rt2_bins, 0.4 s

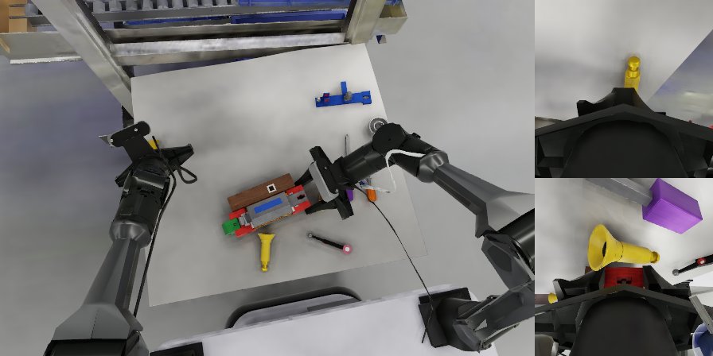R 305 -35 22, -15 70 -70, -98 -20 1, 50. L 448 265 42, 57 10 -82, -24 97 -5, 0. Camera 161 84 750, 27 -6 -96, -19 -98 1

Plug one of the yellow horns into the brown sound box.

0 128 128 128 128 128 128 232 128 128 128 127 128 128 255
